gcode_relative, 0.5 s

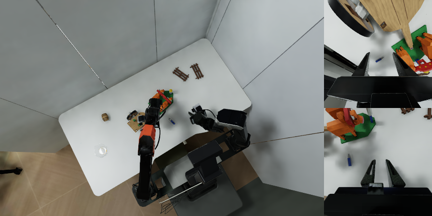R 291 -157 65, 71 11 -69, 8 -99 -8, 25. L 343 71 81, -1 -4 -100, 91 -41 1, 58. Camera 119 148 1462, 20 -10 -98, -46 -89 0

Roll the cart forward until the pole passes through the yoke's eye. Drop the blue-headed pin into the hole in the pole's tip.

T1 G91 G1 X-21.8 Y57.5 Z-14.8 A-2.2 B-1.9 C6.8 S25.7
T2 G91 G1 X14.4 Y21.2 Z8.7 A-0.8 B0.3 C10.7 S67.6
